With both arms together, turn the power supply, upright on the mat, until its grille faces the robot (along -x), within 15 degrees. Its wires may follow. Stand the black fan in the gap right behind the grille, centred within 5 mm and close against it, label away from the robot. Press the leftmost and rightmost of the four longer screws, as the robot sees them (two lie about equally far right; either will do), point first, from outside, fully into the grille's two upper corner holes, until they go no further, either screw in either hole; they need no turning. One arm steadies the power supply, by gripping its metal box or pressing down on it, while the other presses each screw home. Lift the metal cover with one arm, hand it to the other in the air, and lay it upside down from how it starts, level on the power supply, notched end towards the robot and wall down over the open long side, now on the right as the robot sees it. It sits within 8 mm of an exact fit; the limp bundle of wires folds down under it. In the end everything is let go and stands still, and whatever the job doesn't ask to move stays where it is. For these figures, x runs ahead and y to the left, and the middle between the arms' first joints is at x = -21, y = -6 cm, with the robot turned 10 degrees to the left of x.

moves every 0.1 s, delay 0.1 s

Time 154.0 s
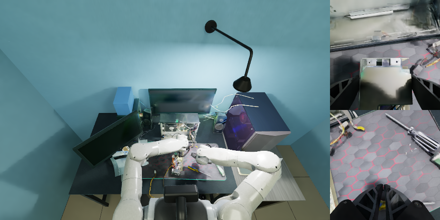C550 R562777356512596525590500456005e616675311 L527786388506594534599500483068e460696334

R490501490500497500497
R491501490500497500497
R490502490500497500497
R489502489500497500497
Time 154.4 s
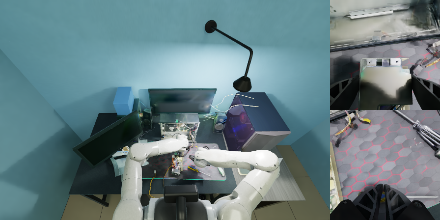C550 R558777352511596526592501460005e615675313 L527786388506594534599500483068e460696334

R488502489500497499497
R488501488500496499497
R488501488500496500497
R489502488500497500497
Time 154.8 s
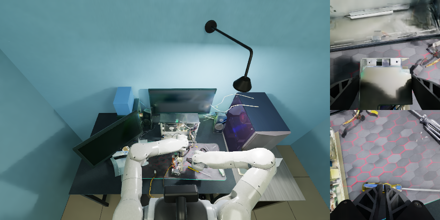C550 R553777349510596527593500464005e612675316 L527786388506594534599500483068e460696334

R491502491e491495507
R491501491501497500497e490495507
R491501490501497499497
R489502488501497499497
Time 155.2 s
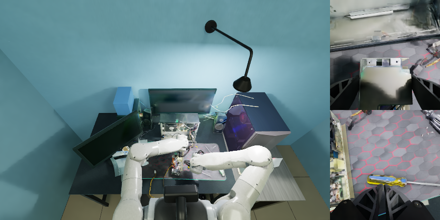C550 R549778345509595529595500467005e609674318 L527786388506594534599500483068e460696334

R488502488501497500497
R488501488500497500497
R489501489500497500497
R489502489501497500497
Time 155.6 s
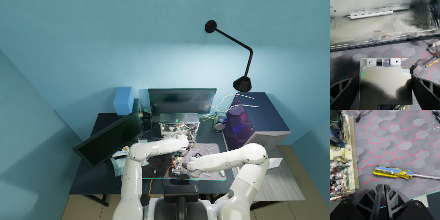C550 R545778342508595530596501471005e605674321 L527786388506594534599500483068e460696334

R491502490501497499497e487497508
R491501489500497499497e486496508
R490501490501497499497
R489501490501497500497
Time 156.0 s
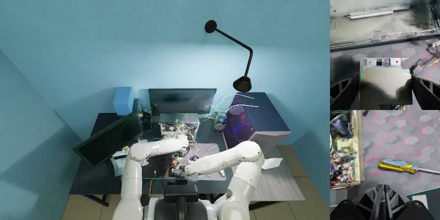C550 R540779338508594532597500475005e600674325 L527786388506594534599500483068e460696334

R489502489500497500497
R489502489501497500497
R488502488501497499497
R488502488500497499497
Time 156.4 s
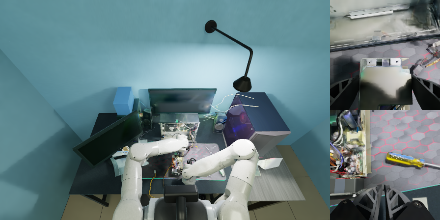C550 R536779335507594534598500479005e595674328 L527786388506594534599500483068e460696334

R491501491500497500497
R490502494e484497506
R488502496501499500497e479498508
R486502499
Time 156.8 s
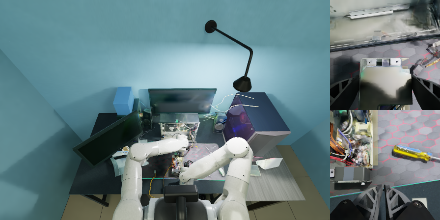C550 R531780332506593535598500481005e589675331 L527786388506594534599500483068e460696334

R486503498502499499497
R486503498
R486503498501499500497
R487502498
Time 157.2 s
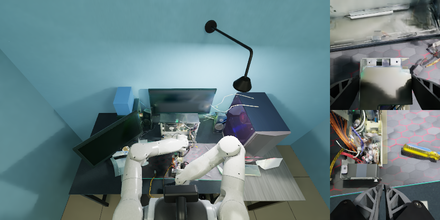C550 R525780332506593537598500483005e581676333 L527786388506594534599500483068e460696334

R492502498501499500497
R493502500
R492502501
R491502501501501499497
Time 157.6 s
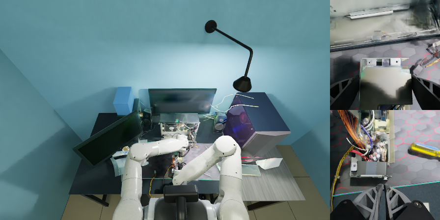C550 R522781332506592538599500484005e577677335 L527786388506594534599500483068e460696334

R491502501
R492503500
R494502501
R494502500
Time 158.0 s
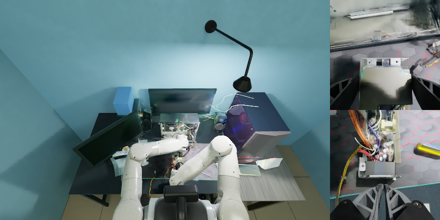C550 R518782333507592539599500483005e573678335 L527786388506594534599500483068e460696334

R494501500501500500497
R495501500
R496501500
R496502501
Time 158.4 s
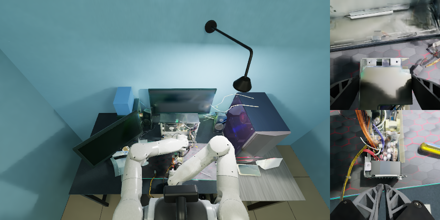C550 R516782333507591540599500483005e571679336 L527786388506594534599500483068e460696334

R497502500
R497501500
R497501500
R498501500
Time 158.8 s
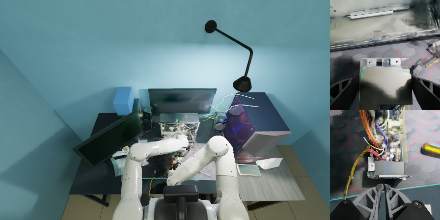C550 R515782334507591540599500483005e570679336 L527786388506594534599500483068e460696334

R498501499
R498501499
R498501500
R498501500501500499497
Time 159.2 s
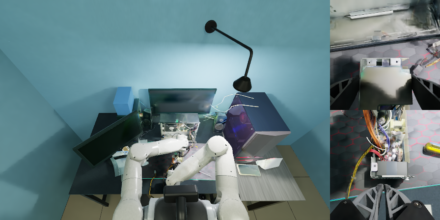C550 R514783334507591540599500483005e569680336 L527786388506594534599500483068e460696334

R498501499
R498501499
R498501500
R498501500
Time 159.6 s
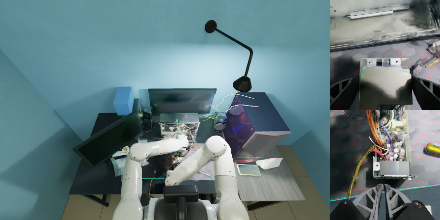C550 R513783334507591541599500483005e567680336 L527786388506594534599500483068e460696334

R498501500
hold
hold
hold
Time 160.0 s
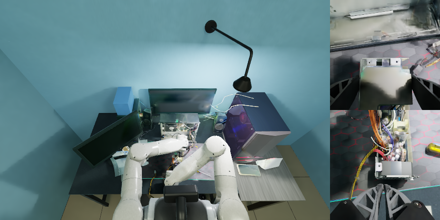C550 R512783334507591541599500483005e567680336 L527786388506594534599500483068e460696334

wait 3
R500500503
R501500505
R501500507
R501500507
R501500507
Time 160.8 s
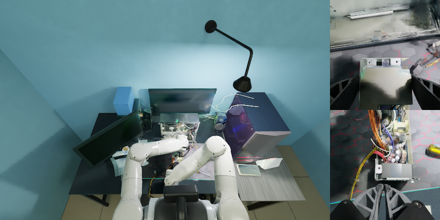C550 R512783335507591541599500483005e567680336 L527786388506594534599500483068e460696334

R501500506
R501500506
R501500507
R501500507
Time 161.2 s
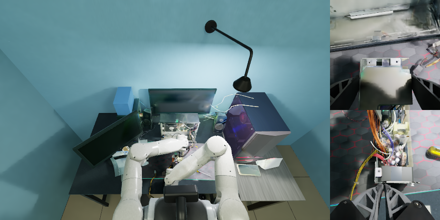C550 R513783337507591541599499483005e568680336 L527786388506594534599500483068e460696334

R501500506
R501500507
R501500507
R501500507
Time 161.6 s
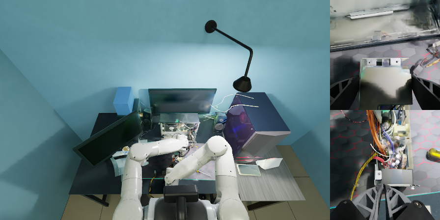C550 R513783337507591540599499484005e569680336 L527786388506594534599500483068e460696334

R501500507
R501500507
R501500508
R501500508
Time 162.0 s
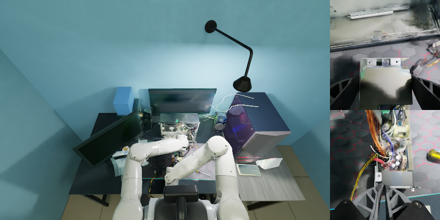C550 R513783338507591540599499484005e569680336 L527786388506594534599500483068e460696334

R501500509
R502500510
R502500510
R502500509
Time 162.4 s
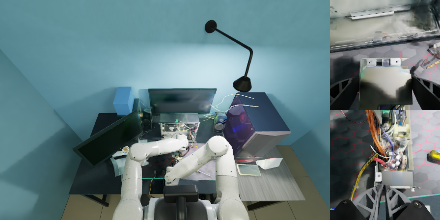C550 R513783338507592540599499485005e570680336 L527785389505594534599500484068e460696334

R502500509 L501500499
R502500509 L502500498
R502500509 L502501498
R502500508 L502501498
R502500508 L502500498
R502500508 L502500497
R502500508 L502501497
R502500505 L502501497
R501500502 L502500497
R501500499 L502500497
L502501497
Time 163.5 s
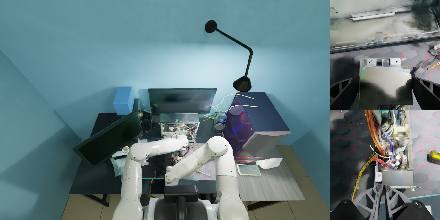C550 R513783338507591541599500483005e569680336 L527785389505594534599500484068e460696334

R501500500501500500514 L502501498
R501500501501500500513 L502500498
R501500501500500500510 L502500498
L501500499
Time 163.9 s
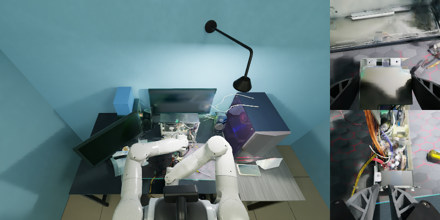C550 R513783338507591541599500483017e569680336 L527786389505594534599500484068e460696334

hold
hold
R499492493
R498484484
R497487486
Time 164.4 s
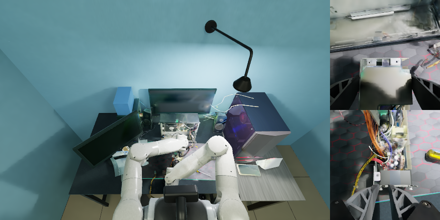C550 R513780336508591541598500482017e569679336 L527786389505594534599500484068e460696334

R498495493
R500500498
R500500498
R500500498
R500500498
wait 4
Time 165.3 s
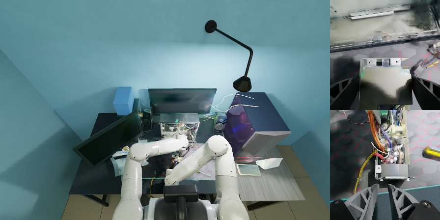C550 R512779334507591541599500483017e568678336 L527786389505594534599500483068e460696334

L501500500500500500515
L501500500500500500515
L500500500500500500514
L498500502
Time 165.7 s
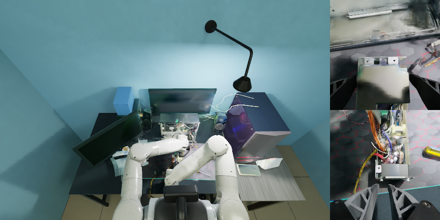C550 R512779334507591541599500483017e568678336 L528786388506594533599500483081e460695334

L498500502
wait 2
L497485497
L496470494
L488466496
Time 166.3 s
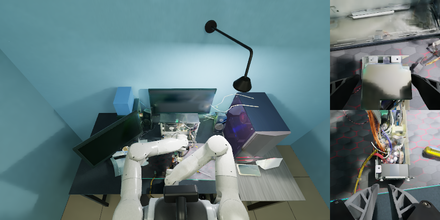C550 R512779334507591541599500483017e568678336 L526780387505594533599500484082e457693334

L479473497
L464475498e462491493
L459472497e457492489
L469484497500499500460
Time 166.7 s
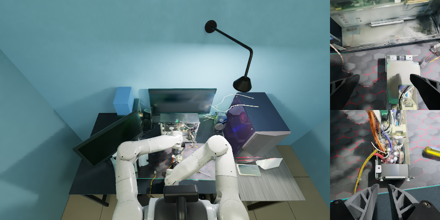C550 R512779334507591541599500483017e568678336 L512769387505594533599500484082e446688333

L484495496500499500460
L488501495499499500471
L485500497499498500490
L485500496
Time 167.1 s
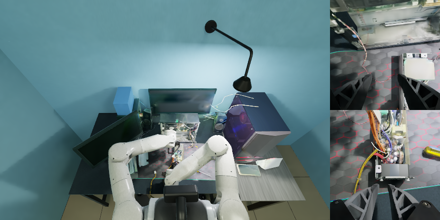C550 R512779334507591541599500483017e568678336 L506768386505594533599500486040e437687330

L485501496
L485502497500499500500
L491501498
L491501498499499500500
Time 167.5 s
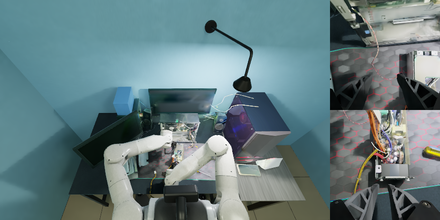C550 R512779334507591541599500483017e568678336 L500768386504594533599500488040e433687328

L489502497499498500500
L485503497e489506494
L486503496500498500500e488507494
L486503496
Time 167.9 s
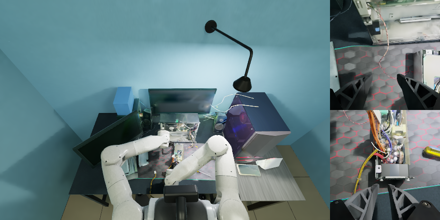C550 R512779334507591541599500483017e568678336 L495769385503595532600500490040e429688326

L487502496499499500500
L487502496499498500500
L490502497
L488503497
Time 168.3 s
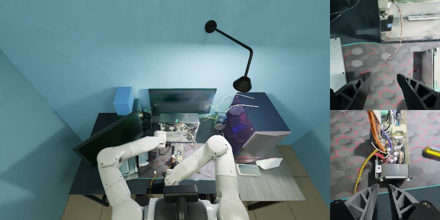C550 R512779334507591541599500483017e568678336 L490769384503595532600500493040e425689324

L487503497499499500500
L486503496
L486503496499498500500
L485503496
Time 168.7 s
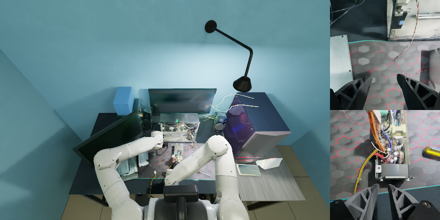C550 R512779334507591541599500483017e568678336 L484770383502595531600499495040e422689322

L486503496499498500500
L487503496e491506493
L489502497e493506494
L489502497499498500500
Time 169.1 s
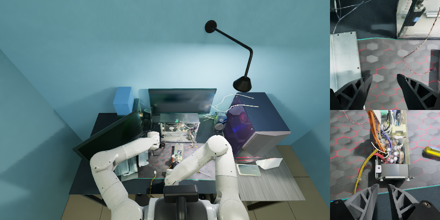C550 R512779334507591541599500483017e568678336 L478771383501595530600500497040e418690319

L488501497
L487502497500498500500
L487503496
L487504496499498500500
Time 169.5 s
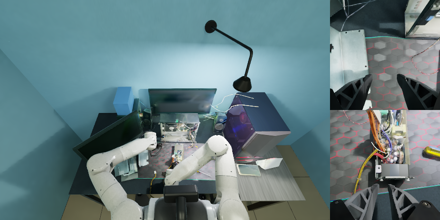C550 R512779334507591541599500483017e568678336 L472772382500595530600499500040e415690316

L486504496
L486503496499498500500
L488503496
L489503496
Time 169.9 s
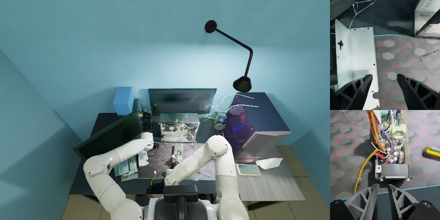C550 R512779334507591541599500483017e568678336 L468773381500596529600500503040e412690314

L487503496499499500500
L486504496
L487504496499498500500e494506492
L486504496e494507492
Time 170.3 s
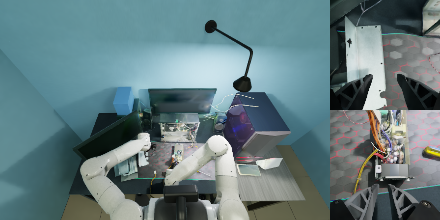C550 R512779334507591541599500483017e568678336 L461774380499596528600500505040e409691310

L487502496499498500500
L488502497
L490501498
L490502498499499500500
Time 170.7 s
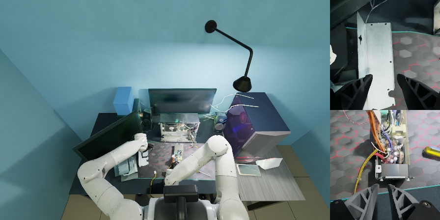C550 R512779334507591541599500483017e568678336 L457774380498596528600500507040e407692308

L490502497
L490502497499498500500
L491502498
L492502498
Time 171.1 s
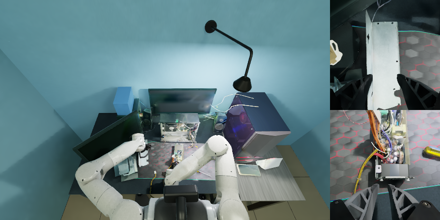C550 R512779334507591541599500483017e568678336 L453775379498596527600500509040e405692306

L492503498
L493503498500499500500
L494502498
L495502498
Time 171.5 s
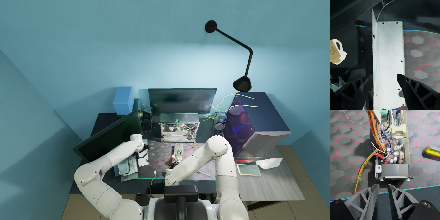C550 R512779334507591541599500483017e568678336 L450775379498596527600500510040e405692305

L496502498499499500500
L496502497
L494502498
L494502498
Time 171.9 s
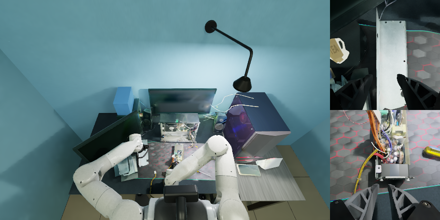C550 R512779334507591541599500483017e568678336 L448776378497596526599500510040e404692304

L495502498
L495502498499499500500
L495502498
L495502499
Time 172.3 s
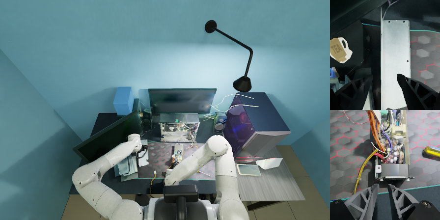C550 R512779334507591541599500483017e568678336 L447776378497597526599500511040e403692303

L495502499
L496502498e498505497
L497502498e499505497
hold
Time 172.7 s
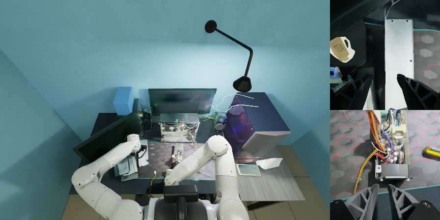C550 R512779334507591541599500483017e568678336 L445776378497597526599500511040e403692302

hold
hold
L500504501
L500507502
L500509502
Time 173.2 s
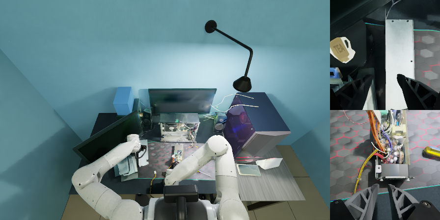C550 R512779334507591541599500483017e568678336 L445777378497597526599500511040e403693302

L500509502
L500508501
L500507501
L500507501
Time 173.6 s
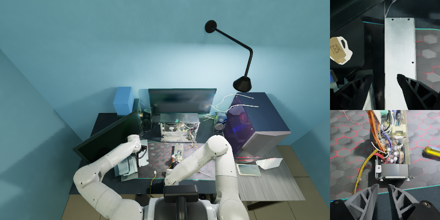C550 R512779334507591541599500483017e568678336 L445780379497597526599500511040e404694303

L500507501
L500506501
L500505501
L500505501
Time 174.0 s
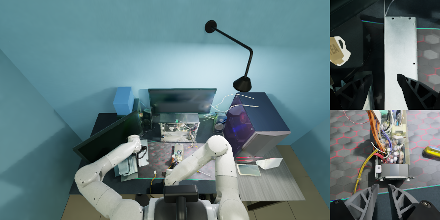C550 R512779334507591541599500483017e568678336 L445782380497597526599500511040e404695304

L500506501
L500506501
L500506501
L500506501
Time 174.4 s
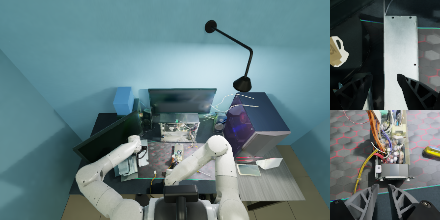C550 R512779334507591541599500483017e568678336 L445784380497597526599500511040e405696305

L500505501
L500505501
L500504500
L500503500
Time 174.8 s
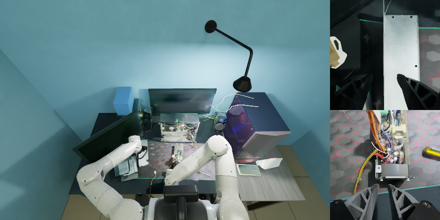C550 R512779334507591541599500483017e568678336 L446786381497597526599500511040e405696305

hold
hold
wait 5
R500500500500500500540 L500500500500500500460
R500500500500500500540 L500500500500500500460
